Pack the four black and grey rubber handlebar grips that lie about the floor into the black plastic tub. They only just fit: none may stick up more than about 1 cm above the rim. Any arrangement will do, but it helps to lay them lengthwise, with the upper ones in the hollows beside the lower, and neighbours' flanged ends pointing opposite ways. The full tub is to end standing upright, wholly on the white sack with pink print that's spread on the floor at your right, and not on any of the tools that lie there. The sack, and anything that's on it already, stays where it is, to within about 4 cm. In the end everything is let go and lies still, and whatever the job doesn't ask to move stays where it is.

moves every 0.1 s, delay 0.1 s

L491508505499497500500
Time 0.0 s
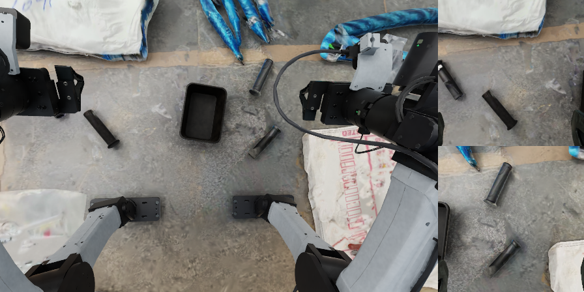C584 R564605282499589546600500502098 L436602284500586551600500499098

L482516509499494501500
L474527511497491500489
L468534511495489500489
L467535512495489500494
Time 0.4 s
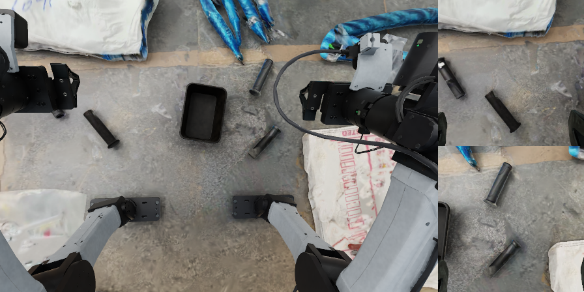C584 R564605282499589546600500502098 L431607285498587549600500504091

L476524509497492501500
L476523509497492500493
L474525508496490500493
L469533507494488499500
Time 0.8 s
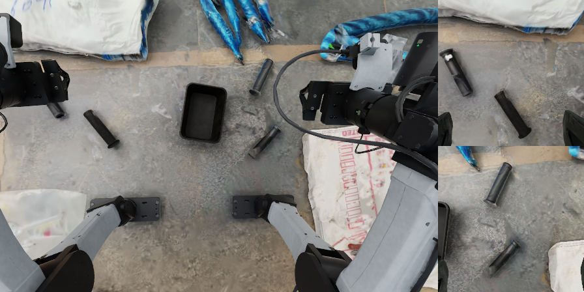C584 R564605282499589546600500502098 L423616288494589545599500513084

L476529505494490499500
L476528504495490499493
L474528504495490499493
L470534504493488498495
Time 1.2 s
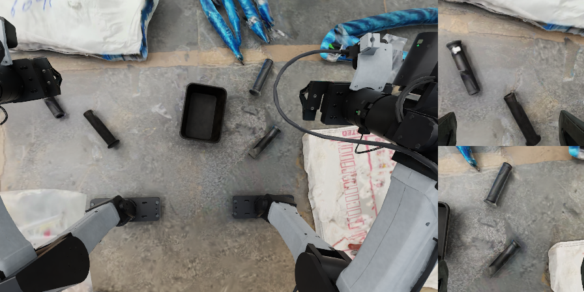C584 R564605282499589546600500502098 L416625290491592539598500522077

L476530503494490498500
L477531502493490498493
L476530501494489498493
L471535501492488497500
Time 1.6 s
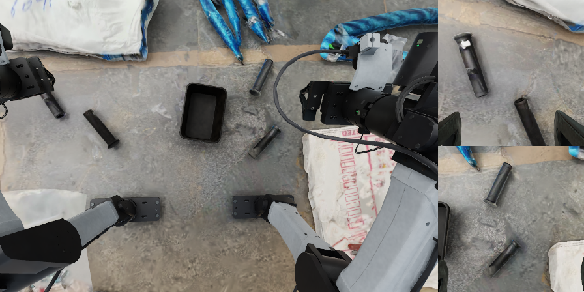C584 R564605282499589546600500502098 L408634292490594532595500531070

L477529500493490498500
L478530500493490497493
L478527501494490498493
L476528501494489497500
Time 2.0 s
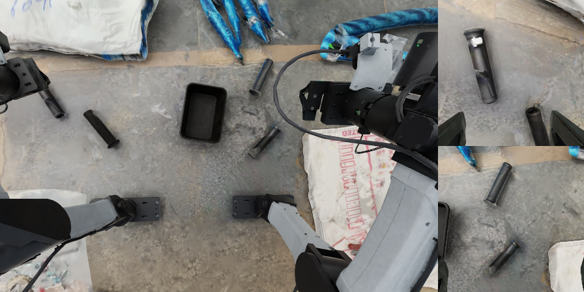C584 R564605282499589546600500502098 L401643293490596525592499540064

L476525502495490498500
L480518503496491499494
L483511503498493500494
L485509502498494500500
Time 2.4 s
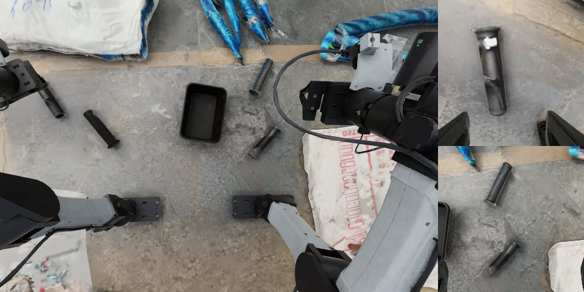C584 R564605282499589546600500502098 L395652294491598519588499547058

L487508500498494499500
L489507499497495499500
L490507499497495499500
L491507499497495499500
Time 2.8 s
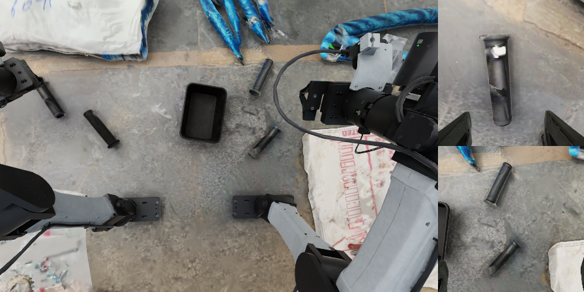C584 R564605282499589546600500502098 L392655295491598517586499551056

L491508498497495499500
L492507497497496499500
L494504497498497500500
L496502497498497500500
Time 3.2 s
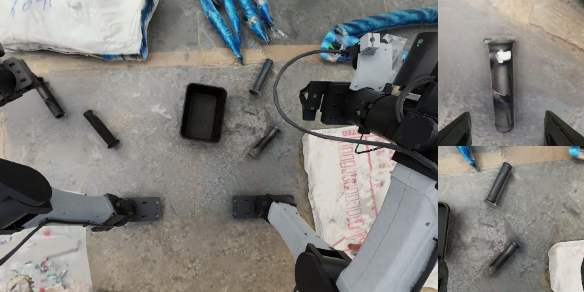C584 R564605282499589546600500502098 L390657296492598516585499553056

L496500497498498500500
L497501497498498500500
L497501497
L498501497
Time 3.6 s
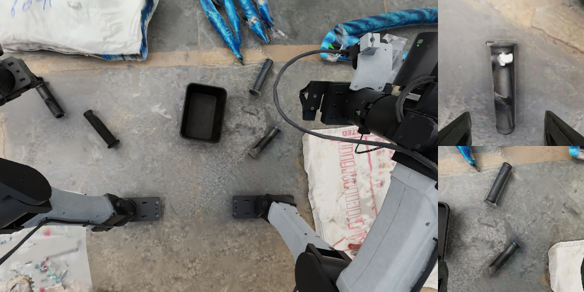C584 R564605282499589546600500502098 L390657296491598516585499553056

L499501497
L500501497
L501501498
L501500498
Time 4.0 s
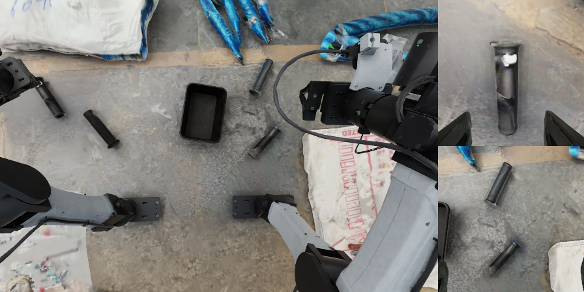C584 R564605282499589546600500502098 L389657296490598515584500554056

hold
hold
hold
hold
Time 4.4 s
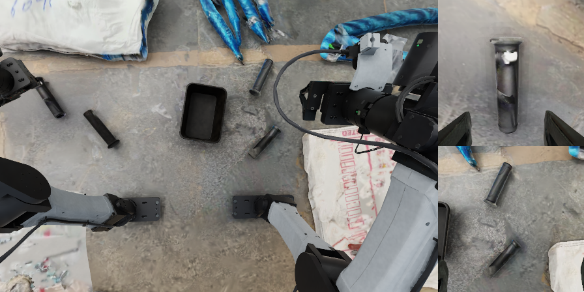C584 R564605282499589546600500502098 L389657295491598515584500555056

hold
L497511504502500501500
L494521507504501503500
L495536505503501502500
L497547502
L498541501
L499536500501502501500
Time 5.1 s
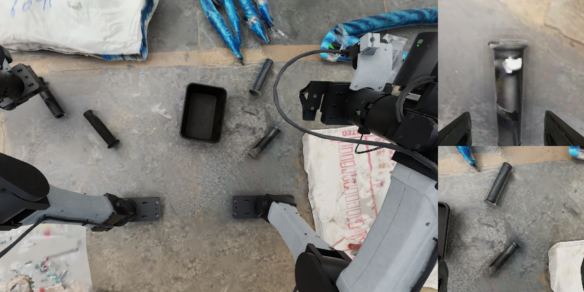C584 R564605282499589546600500502098 L389667295490598515583500555056

L500530501502502501500
L501526501501502500500
L502523499
L502517499
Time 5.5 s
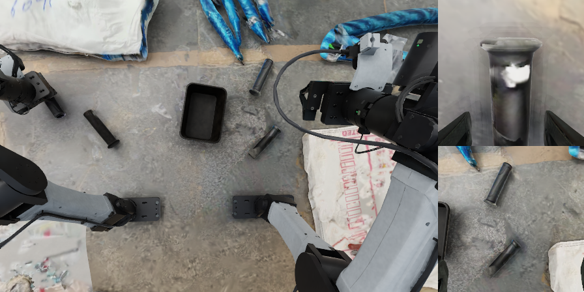C584 R564605282499589546600500502098 L389676295490598515584500555056

L503513498500502500500
L503509498
L504508497
L506506495498502498461
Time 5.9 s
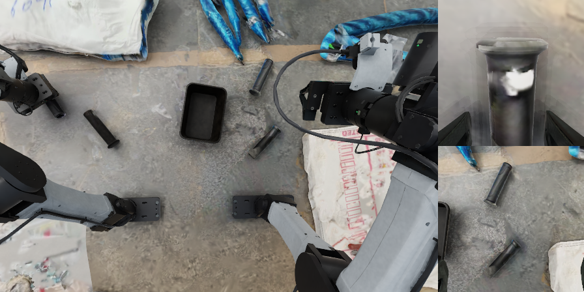C584 R564605282499589546600500502098 L388678295490598515584500555056

L507505493497502497461
L508492491496502497479
L510479488495501496488
L511465489495502496488
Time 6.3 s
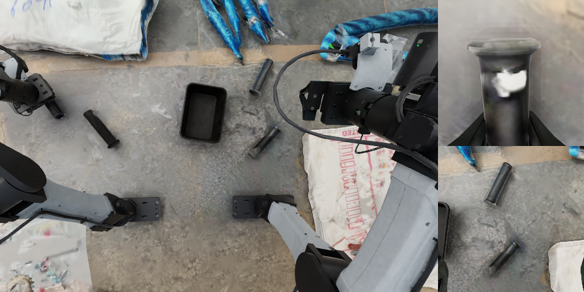C584 R564605282499589546600500502098 L389678294491599514584500555029

L510454493498502498488
L510445495
L510455496
L519459497501504501490
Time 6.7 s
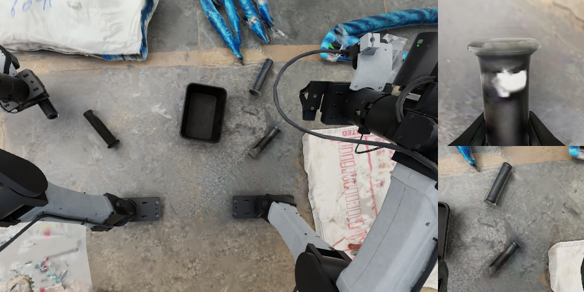C584 R564605282499589546600500502098 L390667293494599511584500555029

R500500501 L528464497501506501490
R500499501 L535462499502508501490
R500503500500502500500 L541464500504509502490
R499507500500504500500 L544470499504509502490
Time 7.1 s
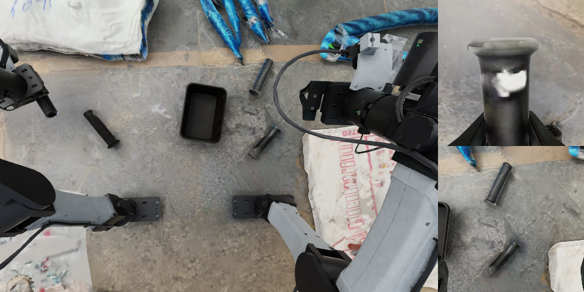C584 R564605282499589546600500502098 L397658293494599511587500550029

R499511499500505500500 L547479498503508501490
R497515496499507500492 L549489494501508500490
R496517494499509500492 L549495492501508500490
R496519492499511500495 L548496491501508500490
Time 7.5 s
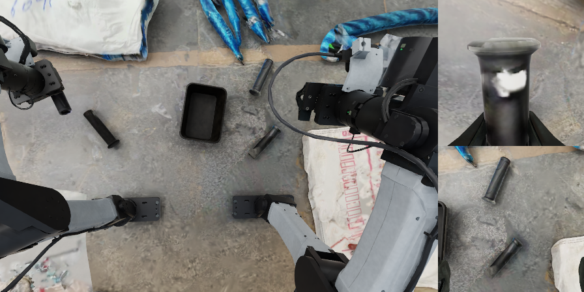C584 R563610281500590543600501498093 L411652294494599515591500541029

R498513495499510500500 L535495494502505501490
R498514495499511500494 L533494496502505501490
R498516495499512500494 L536495494502505501490
R497523491497513500500 L543496492501506501490
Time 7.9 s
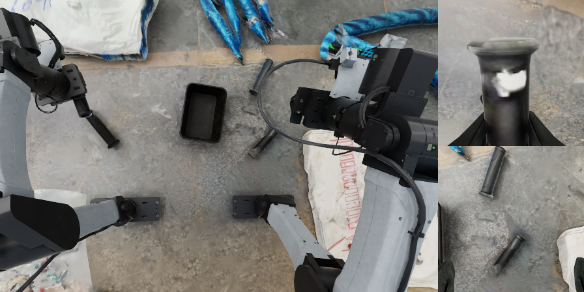C584 R561616279503591541599501489087 L423651292495599515594499533029

R498516492498511500500 L535495493502505501490
R499515493499511500494 L534495494502505500490
R499517493499512500494 L535496493501505500490
R497523490497513500500 L542497491501506501490
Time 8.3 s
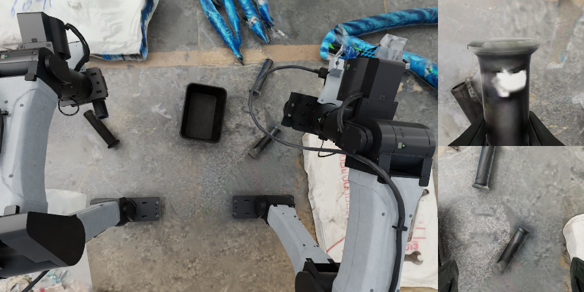C584 R560623277507593536598501480082 L435651292496599516597500526029

R498517493498511500500 L535497492501505500490
R499517493498511500495 L534497491501504500490
R499518492498512500495 L534497491501504500490
R497523489497513500500 L540497490501506501490
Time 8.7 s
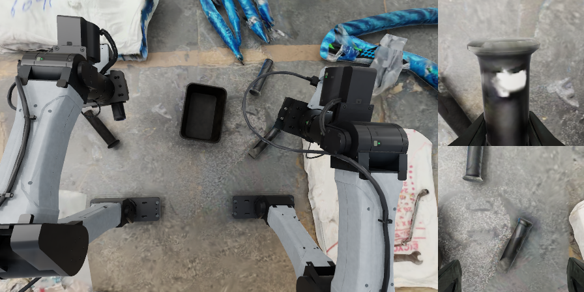C584 R559630274509595531595501470077 L447650291498599516598500519029

R498517491498511500500 L534497491501505500490
R499517492498512500494 L531496491501504500490
R499518492499512501494 L532496491501504500490
R498523489497513501500 L540496492501506501490
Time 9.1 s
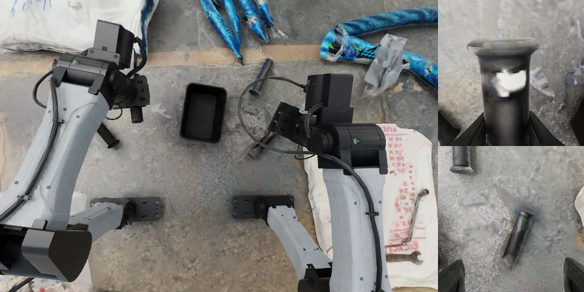C584 R558636271511596527592500461072 L459650289499599516599499511029

R498517491498511500500 L533495494502505500490
R498517492498511500494 L532495496502504500490
R498518492498512500494 L533497498501504500490
R498524488496513501500 L541497498501506501490
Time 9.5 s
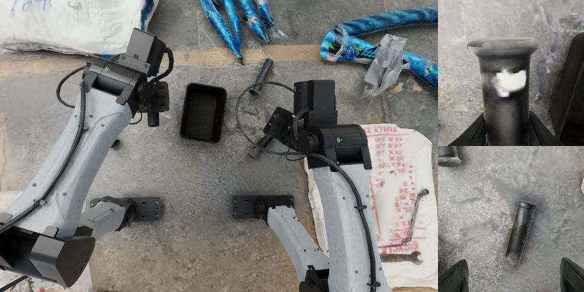C584 R556643269512597522588501452067 L471650287500599516600499504029

R499518490497510500500 L534498497501505500490
R499518491498511500494 L532498496501505500490
R499518492498511501494 L531498497501504501490
R499520491497511501500 L534497498501505501490
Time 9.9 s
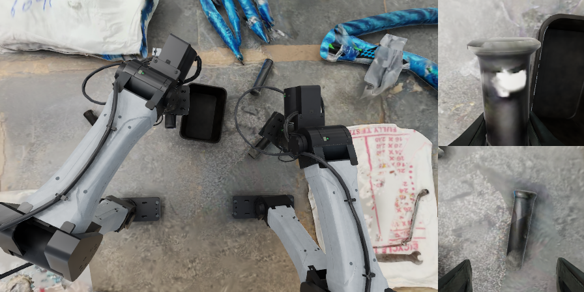C584 R555650266512598518582500443061 L483649286501599516600499496029

R499517492497509501500 L533498497501505500490
R498511494498506500500 L519498497
R498510494498505500500 L513498497501502501490
R498510494498505500500 L513498498
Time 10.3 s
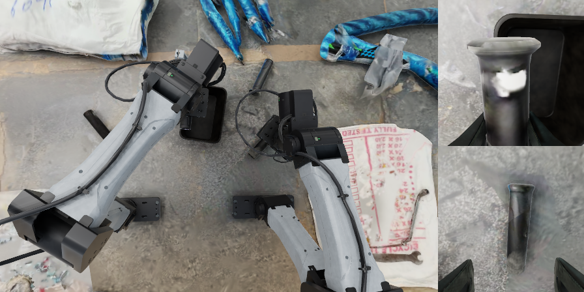C584 R554654265512598516578501437060 L493649286503599517600499490029

R499511493497505500500 L514499498501502501490
R499510493497504500500 L515499497500503501490
R499509493497504500500 L511499498
R499509493497503500500 L510498498501502501490
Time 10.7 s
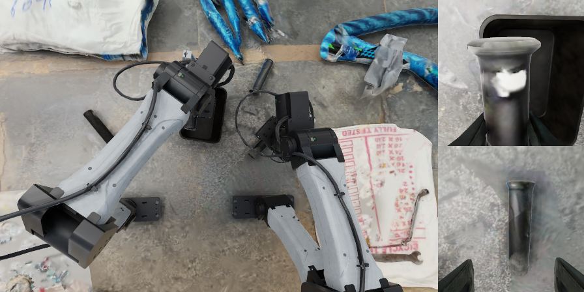C584 R554656264512598515575501434060 L497649286503599516599499489029

R499509493496503500500 L510498498
R499508493496503500500 L510499497501502500490
R499507493496502500500 L509499498
R499506493497501500500 L505499499
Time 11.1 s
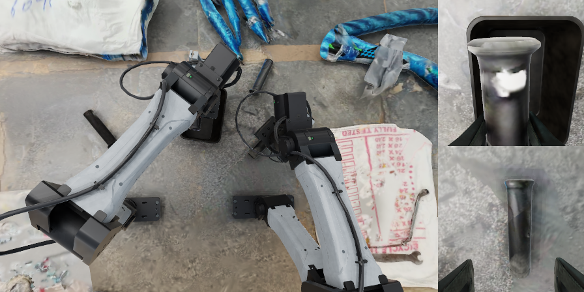C584 R554658264512598515573502432060 L499649285503599516599499487029

R499505493497501500500 L504499499
R499504493497500500500 L503498499
R499503493497500500500 L503499499
R499503493497500500500 L503499499
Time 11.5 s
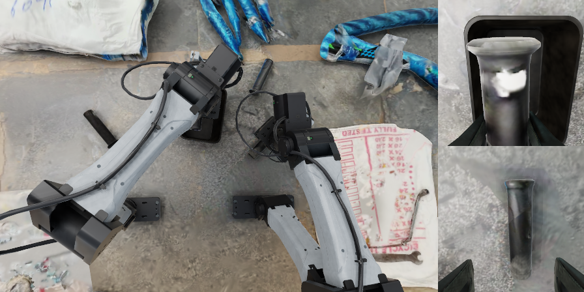C584 R554658264512598515572502431060 L500649285503599516599499487029

R499503494497500500500 L502499500
R500502495 L501499500
R500502495
R500501496
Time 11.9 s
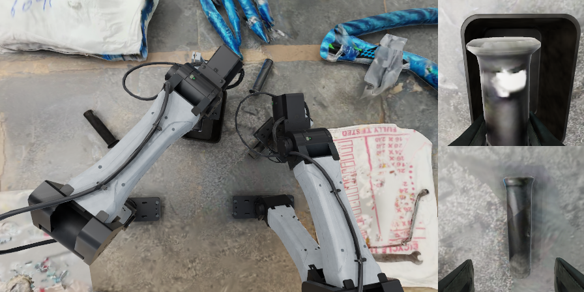C584 R554659263512598514572501431060 L500649285503599516599499486029

R500501497
hold
hold
hold
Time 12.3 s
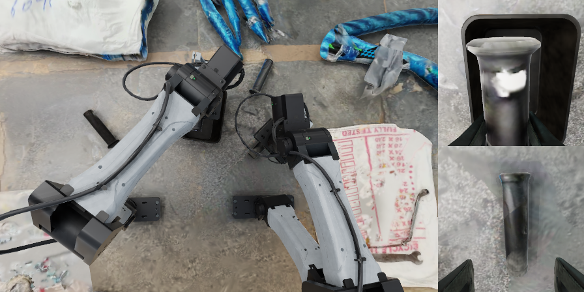C584 R554659262512599512572500431060 L500649285503599517599500486029

hold
R501510507503500500500 L501510505502501499490
R503520513506500500500 L502521509504501497490
R504533513506500500500 L499536507503501498490
R504539514506500500500 L496544504
